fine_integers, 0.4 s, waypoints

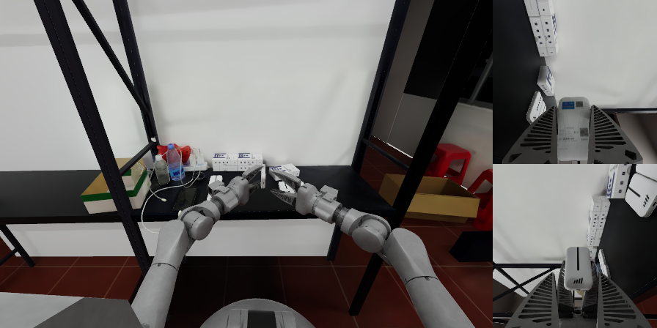R 396 -50 150, 71 71 1, 1 0 -100, 75. L 454 9 145, 82 -57 0, 0 0 100, 62. Base. Camera -241 27 557, 89 4 -46, 5 -100 -1
39561,-5023,14988,-14788,6077,-6184,7477,45436,944,14514,14377,7593,7541,6179,0,0,0

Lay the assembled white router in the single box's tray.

42327,-1720,14751,-14842,6085,-6155,7614,45523,1130,14662,14353,7579,7572,5559,28,-12,7
